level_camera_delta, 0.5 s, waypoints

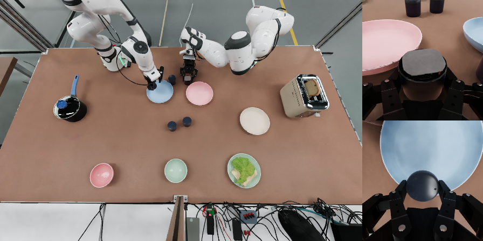R -217 865 574, -4 100 4, -8 4 -100, 60. L 36 918 648, -12 37 -92, -99 0 13, 60. Camera 940, -1 94 33, 100 1 0

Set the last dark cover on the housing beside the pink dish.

R497489493498501498486 L487497503501518500485
